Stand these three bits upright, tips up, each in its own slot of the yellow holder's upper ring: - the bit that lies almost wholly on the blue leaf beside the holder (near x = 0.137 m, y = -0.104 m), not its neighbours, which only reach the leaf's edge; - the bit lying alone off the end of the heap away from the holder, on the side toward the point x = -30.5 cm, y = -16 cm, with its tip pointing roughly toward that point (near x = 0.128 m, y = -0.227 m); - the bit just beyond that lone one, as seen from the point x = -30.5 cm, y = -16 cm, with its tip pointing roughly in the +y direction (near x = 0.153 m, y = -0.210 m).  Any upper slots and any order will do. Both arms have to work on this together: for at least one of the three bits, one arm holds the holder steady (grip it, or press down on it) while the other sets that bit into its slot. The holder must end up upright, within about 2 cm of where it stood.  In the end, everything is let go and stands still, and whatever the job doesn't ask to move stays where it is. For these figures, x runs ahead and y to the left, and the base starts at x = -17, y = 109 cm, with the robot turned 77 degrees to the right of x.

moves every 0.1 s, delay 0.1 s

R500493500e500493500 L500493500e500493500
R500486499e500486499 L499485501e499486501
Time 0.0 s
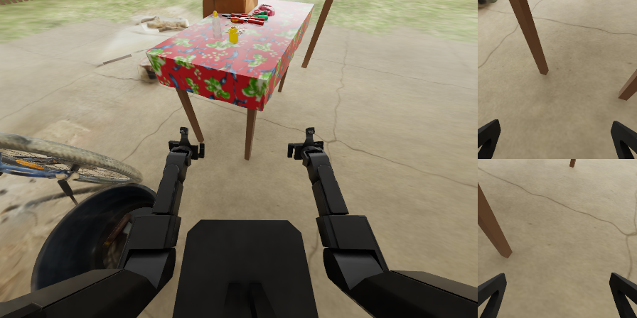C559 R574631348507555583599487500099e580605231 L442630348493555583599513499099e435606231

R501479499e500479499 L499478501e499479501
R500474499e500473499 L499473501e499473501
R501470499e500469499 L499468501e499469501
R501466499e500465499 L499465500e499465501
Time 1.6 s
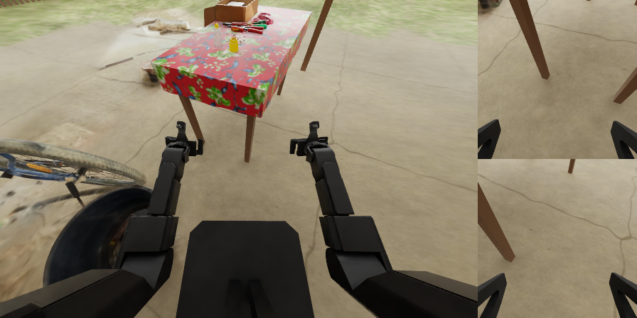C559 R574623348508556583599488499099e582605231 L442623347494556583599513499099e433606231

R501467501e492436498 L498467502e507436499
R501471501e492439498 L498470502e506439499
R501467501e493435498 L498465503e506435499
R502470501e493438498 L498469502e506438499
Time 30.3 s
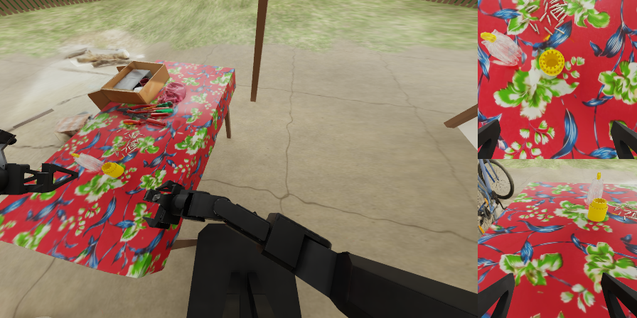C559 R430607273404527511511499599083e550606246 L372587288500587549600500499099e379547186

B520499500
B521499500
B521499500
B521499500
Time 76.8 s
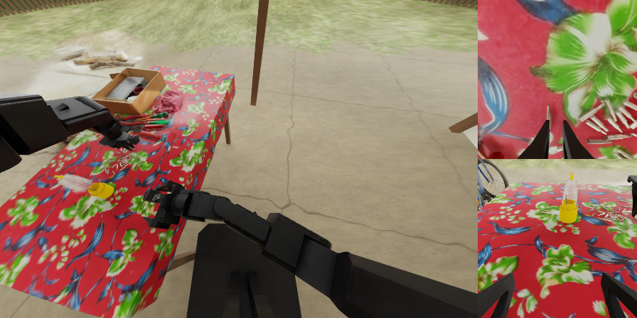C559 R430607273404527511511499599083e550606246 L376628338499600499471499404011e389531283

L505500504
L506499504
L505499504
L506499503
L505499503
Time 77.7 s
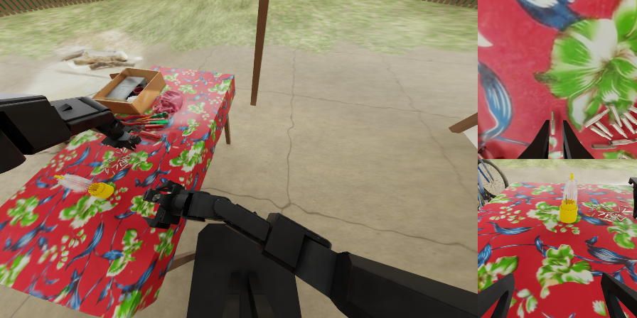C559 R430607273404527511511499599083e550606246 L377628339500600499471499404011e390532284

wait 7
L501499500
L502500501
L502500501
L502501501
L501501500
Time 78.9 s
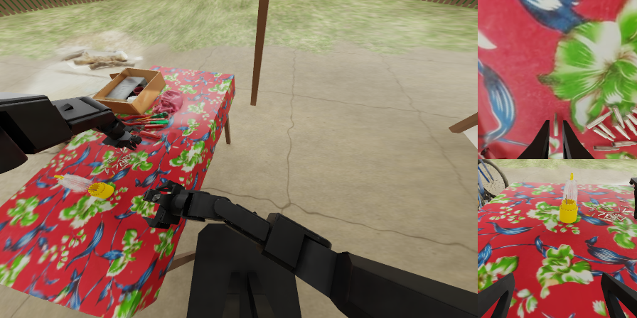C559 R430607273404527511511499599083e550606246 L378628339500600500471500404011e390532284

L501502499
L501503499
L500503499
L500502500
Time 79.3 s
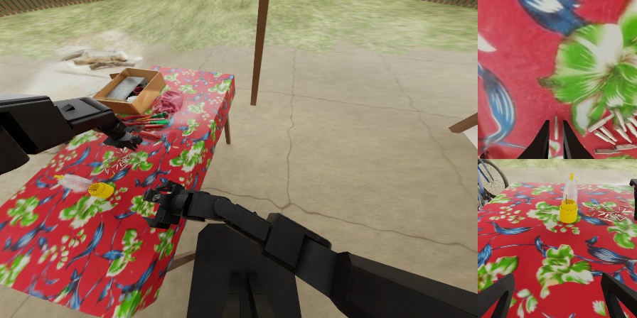C559 R430607273404527511511499599083e550606246 L378629339500600500471500404011e391532285

L500502499
L500502499
hold
hold
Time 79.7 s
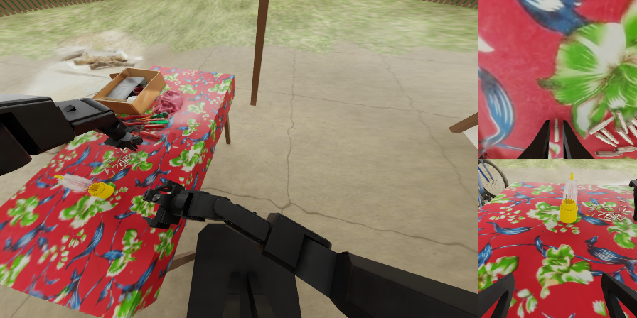C559 R430607273404527511511499599083e550606246 L378630339500600500471500404011e391533285

hold
hold
L501500500500500500488
L500500500500500500488
hold
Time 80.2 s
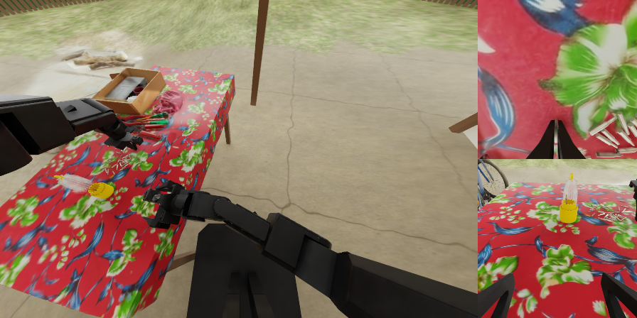C559 R430607273404527511511499599083e550606246 L378630339500600500471500404003e391533285

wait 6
L501486499
L500472499500499499497
L502456503501492495497
L498444508503484492497
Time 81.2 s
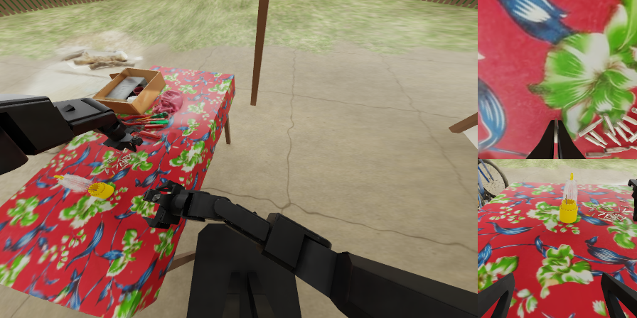C559 R430607273404527511511499599083e550606246 L379623336504600495480496402003e388530282

L498443511505479489497
L498447506505476486497
L493457499508477484497
L486463494511477483497
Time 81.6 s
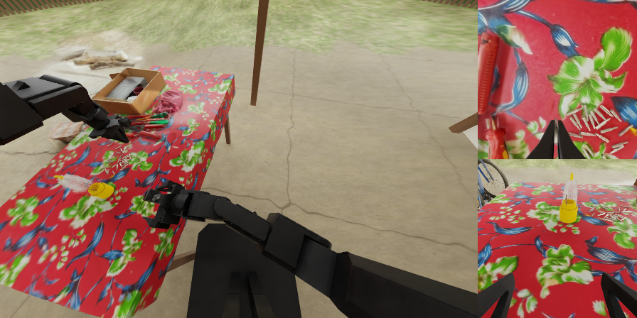C559 R430607273404527511511499599083e550606246 L382608338524597504507502400003e382525275

L483472483512478481497
L487484474511481480497
L489486473511483482497
L493482477513483481497
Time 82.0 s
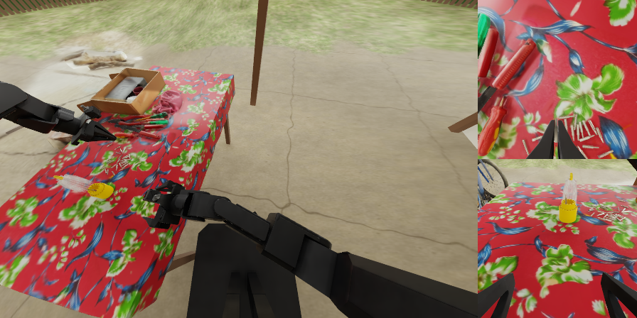C559 R430607273404527511511499599083e550606246 L378601332547583531541510409003e373525257

L494483476512484482497
L494485473511485482497
L496484474511485481497
L498485473510485481497
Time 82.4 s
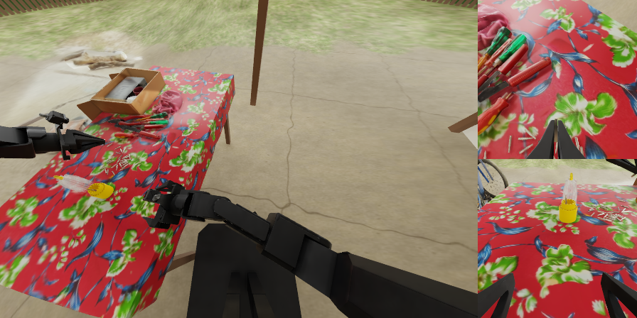C559 R430607273404527511511499599083e550606246 L375596324557557559567509427003e368522242

L498486473511485482497
L501490469509486481497
L505497477503494489497
L507501488
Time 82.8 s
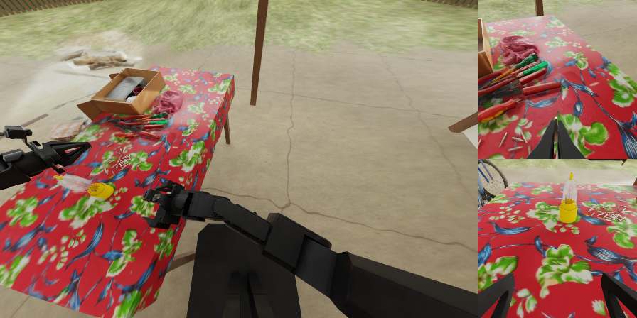C559 R430607273404527511511499599083e550606246 L373592315553534577582500443003e366517235

L505494499
L505494500
L505494500
L502494500
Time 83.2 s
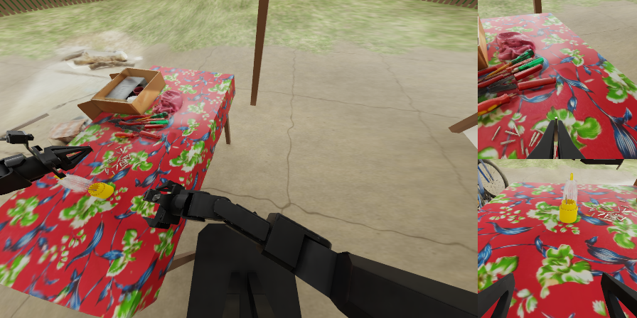C559 R430607273404527511511499599083e550606246 L375592315554534577582499442003e366517234

L500496499
L499496500
L500497501
L500497501
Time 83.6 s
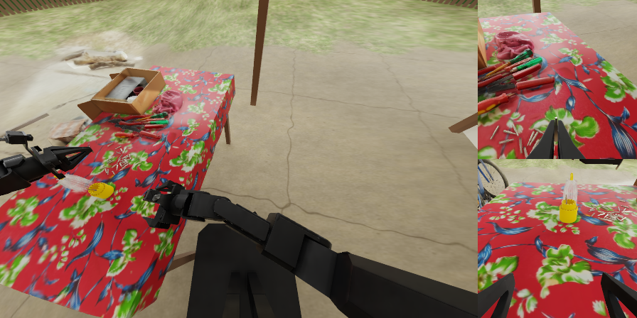C559 R430607273404527511511499599083e550606246 L374592315554534577582499442003e366516234

L500497501
L500497501
L500498501
L500498500
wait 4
B496498500
B491497500
B487496500
B483495500
B481495500
B481495500
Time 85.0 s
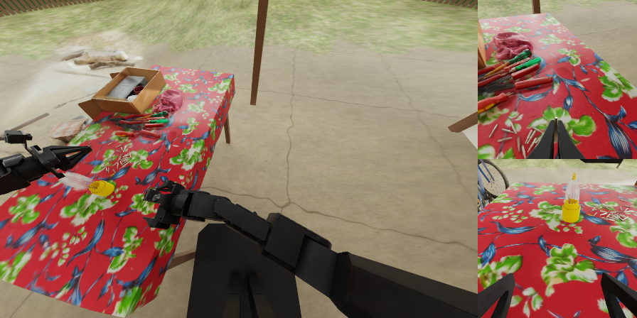C559 R430607273404527511511499599083e550606246 L374592315554534577582499442003e366516234

B481495500
B481495500
B481495500
B480495500
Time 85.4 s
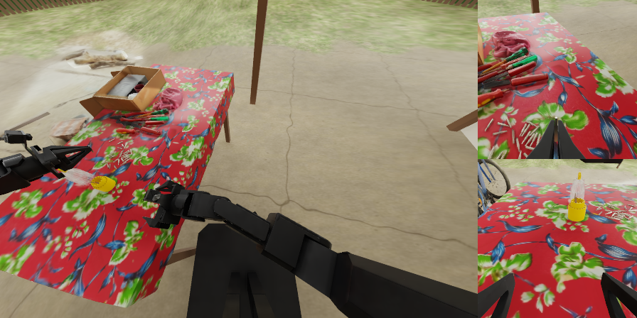C559 R430607273404527511511499599083e550606246 L374592315554534577582499442003e366516234

B480495500
B480495500
B480495500
B481495500
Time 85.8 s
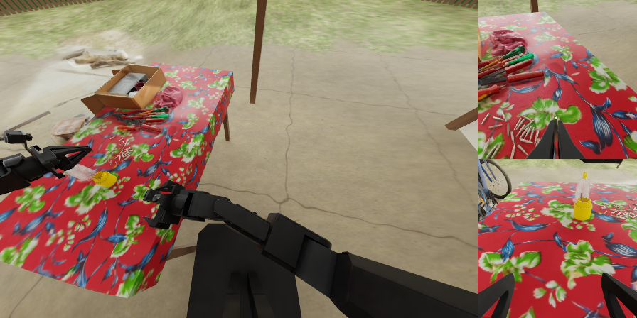C559 R430607273404527511511499599083e550606246 L374592315554534577582499442003e366516234

B481495500
B481495500
B481495500
B481495500
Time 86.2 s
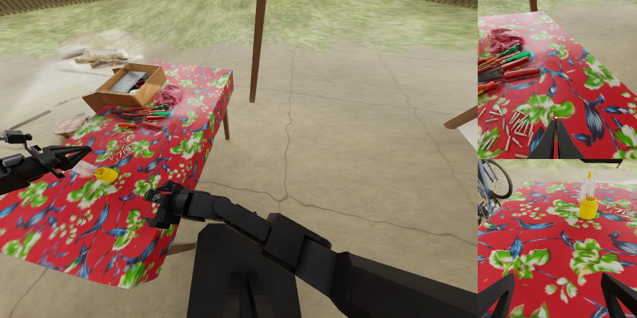C559 R430607273404527511511499599083e550606246 L374592315554534577582499442003e366516234

B480495500
B480495500
B480495500
B480495500
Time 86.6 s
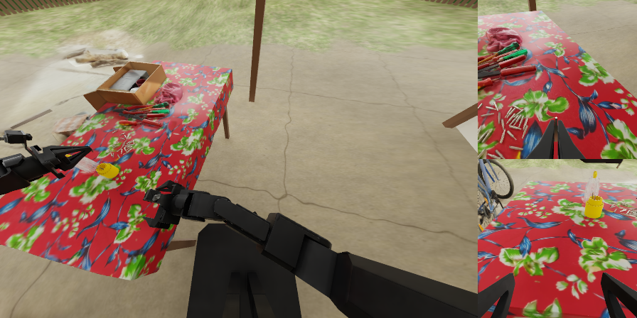C559 R430607273404527511511499599083e550606246 L374592315554534577582499442003e366516234

B481495500
B481495500
B481495500
B481495500
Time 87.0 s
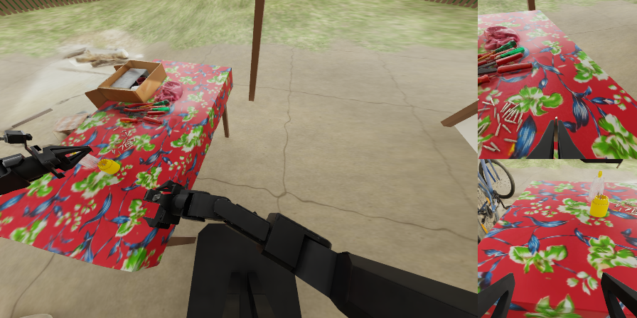C559 R430607273404527511511499599083e550606246 L374592315554534577582499442003e366516234

B481495500
B481495500
B481495500
B480495500
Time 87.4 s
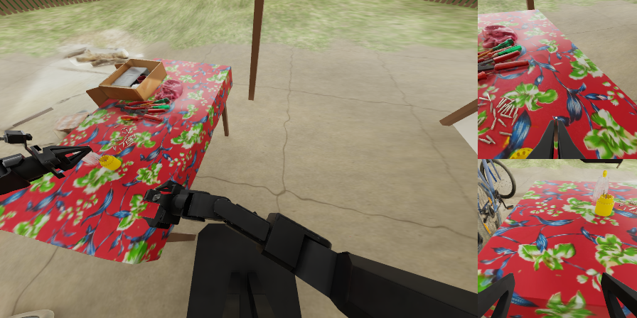C559 R430607273404527511511499599083e550606246 L374592315554534577582499442003e366516234

B480495500
B480495500
B480495500
B481495500
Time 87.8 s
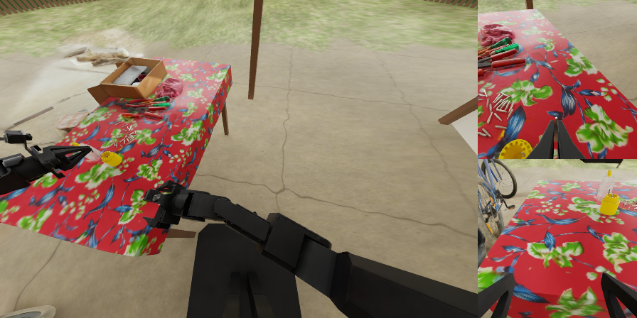C559 R430607273404527511511499599083e550606246 L374592315554534577582499442003e366516234

B481495500
B481495500
B481495500
B481495500
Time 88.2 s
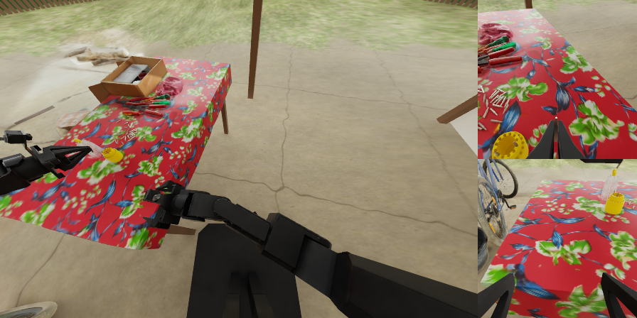C559 R430607273404527511511499599083e550606246 L374592315554534577582499442003e366516234

B480495500
B480495500
B480495500
B486496506
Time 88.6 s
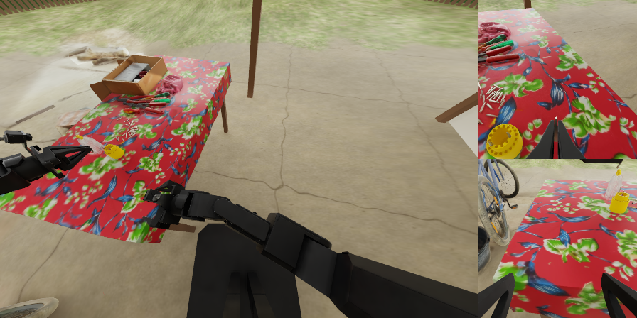C559 R430607273404527511511499599083e550606247 L374592315554534577582499442003e366516234

B492497511
B497498517
B500499519
B502499520
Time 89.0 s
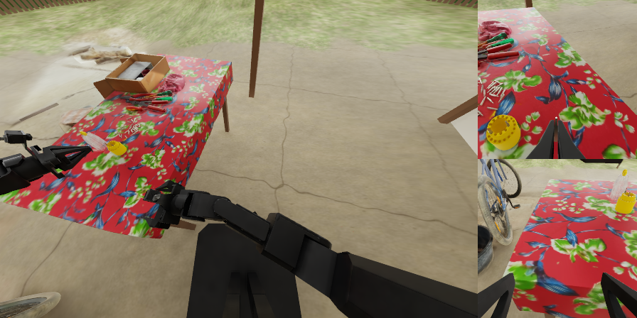C559 R430607273404527511511499599083e550606246 L374592315554534577582499442003e366516234

B502499520
B503499520
B504499520
B504499520
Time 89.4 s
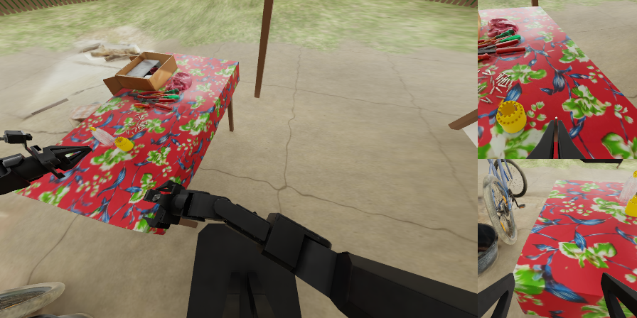C559 R430607273404527511511499599083e550606246 L374592315554534577582499442003e366516234

B504499520
B504498520
B504498520
B504498520
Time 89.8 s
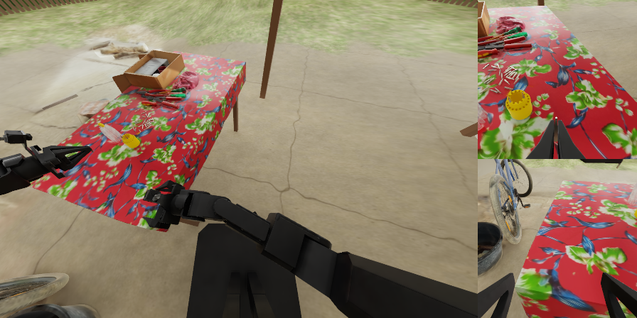C559 R430607273404527511511499599083e550606246 L374592315554534577582499442003e366516234

B504499519
B504499519
B504499519
B504499520
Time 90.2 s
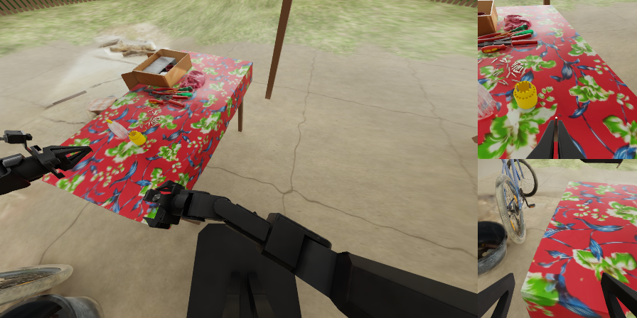C559 R430607273404527511511499599083e550606246 L374592315554534577582499442003e366516234

B504499520
B504499520
B504499520
B504499520
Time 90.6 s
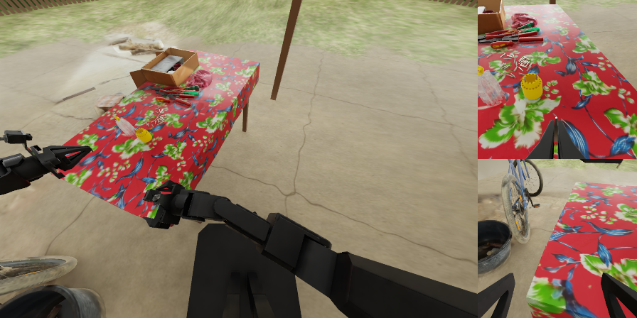C559 R430607273404527511511499599083e550606246 L374592315554534577582499442003e366516234

B504499520
B504499520
B504499520
B504499520
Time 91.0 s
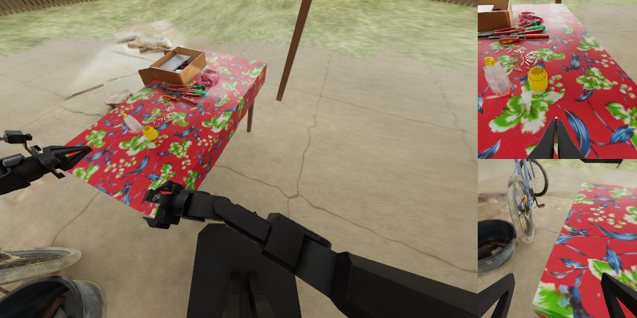C559 R430607273404527511511499599083e550606246 L374592315554534577582499442003e366516234

B504499520
B504499520
B504499520
B504499520
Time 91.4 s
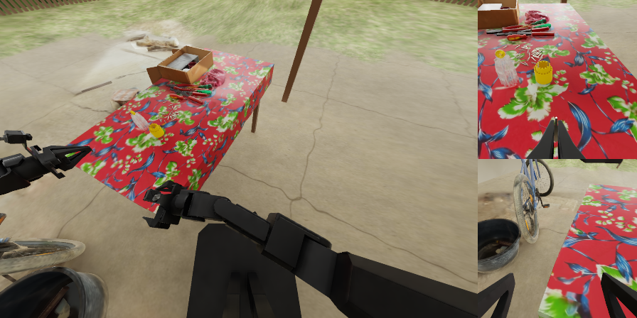C559 R430607273404527511511499599083e550606246 L374592315554534577582499442003e366516234

B504499520
B504499520
B504499519
B503499519
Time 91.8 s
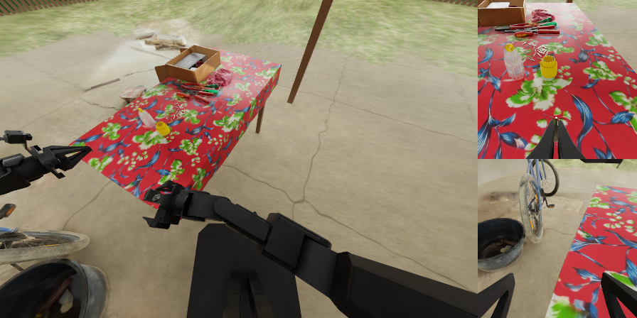C559 R430607273404527511511499599083e550606246 L374592315554534577582499442003e366516234

B503499519
B504499520
B504499520
B504499520
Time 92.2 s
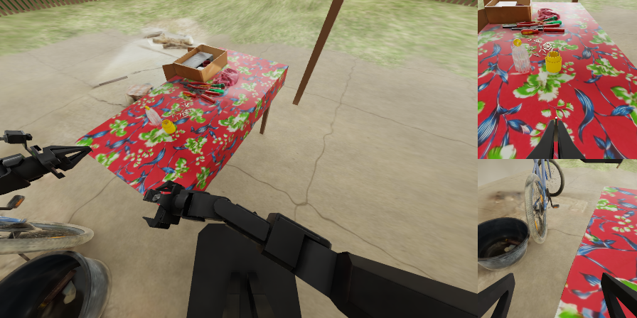C559 R430607273404527511511499599083e550606246 L374592315554534577582499442003e366516234

B504499520
B504499520
B504499520
B504499520
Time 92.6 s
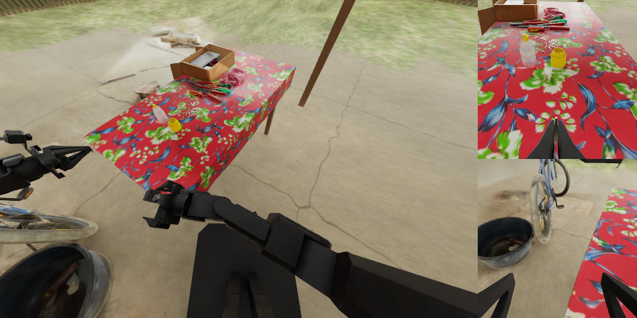C559 R430607273404527511511499599083e550606246 L374592315554534577582499442003e366516234

B504500520
B504500520
B504500520
B504500520
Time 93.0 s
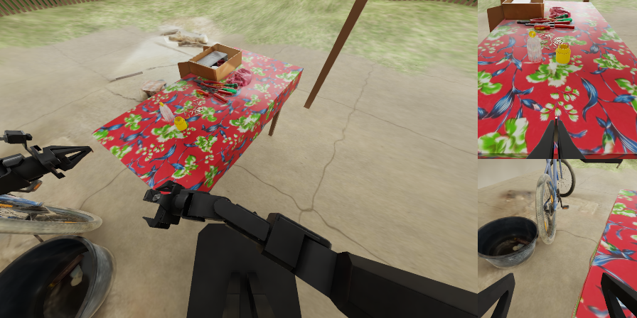C559 R430607273404527511511499599083e550606246 L374592315554534577582499442003e366516234

B504500520
B504500519
B504500519
B504501519
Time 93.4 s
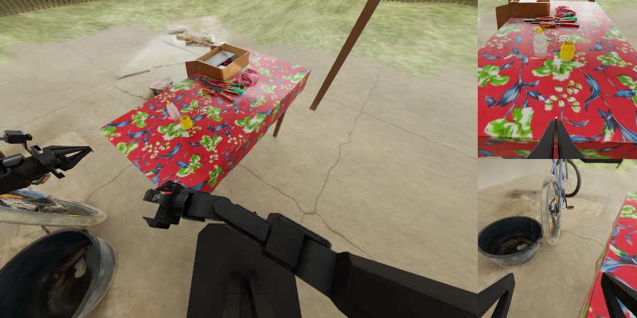C559 R430607273404527511511499599083e550606246 L374592315554534577582499442003e366516234

B504501520
B504501520
B504501520
B504501520
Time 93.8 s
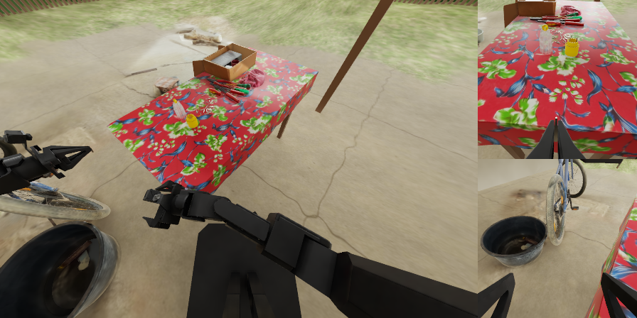C559 R430607273404527511511499599083e550606246 L374592315554534577582499442003e366516234

B504501520
B504501520
B504501520
B504501520
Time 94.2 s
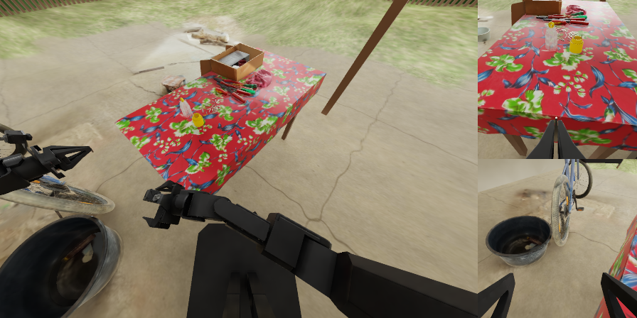C559 R430607273404527511511499599083e550606246 L374592315554534577582499442003e366516234

B504501520
B504501520
B504501520
B505501520
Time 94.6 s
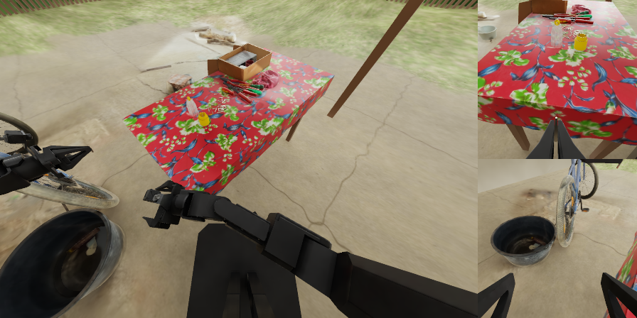C559 R430607273404527511511499599083e550606246 L374592315554534577582499442003e366516234

B505501520
B505501520
B504501520
B504501520
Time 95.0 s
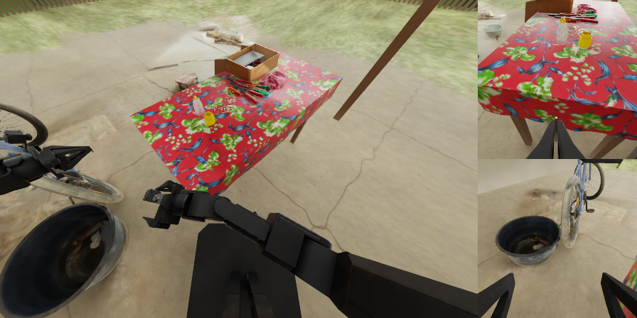C559 R430607273404527511511499599083e550606246 L374592315554534577582499442003e366516234

B504501520
B504501520
B505501519
B505500519
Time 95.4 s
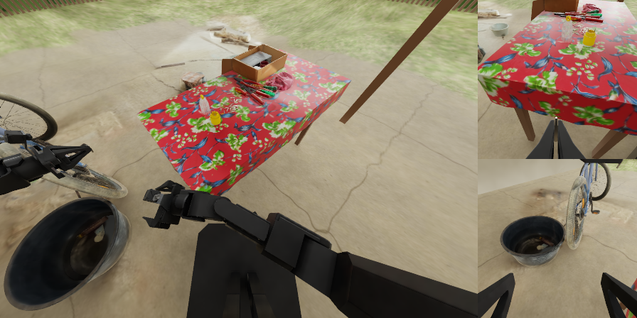C559 R430607273404527511511499599083e550606246 L374592315554534577582499442003e366516234

B505500519
B504500520
B504501520
B504501520
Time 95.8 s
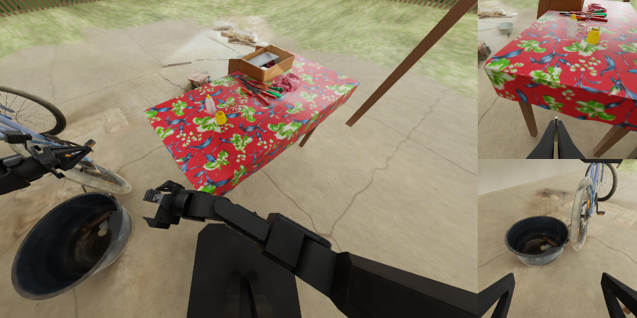C559 R430607273404527511511499599083e550606246 L374592315554534577582499442003e366516234

B505501520
B505501520
B505501520
B504501520
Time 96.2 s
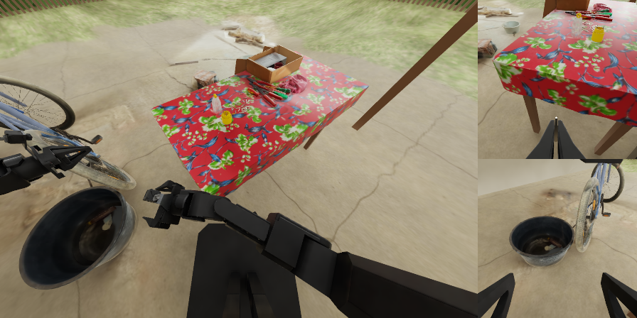C559 R430607273404527511511499599083e550606246 L374592315554534577582499442003e366516234

B504501520
B504500520
B504500520
B505500519
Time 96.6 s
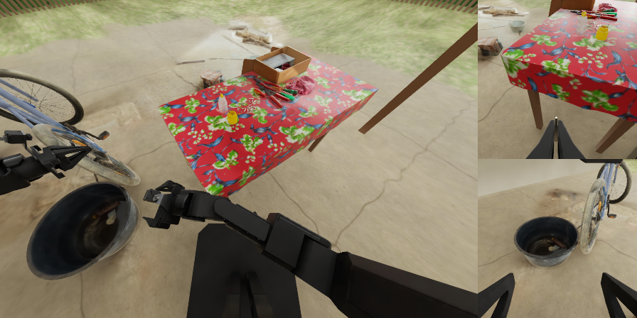C559 R430607273404527511511499599083e550606246 L374592315554534577582499442003e366516234

B504501514
B503501508
hold
hold
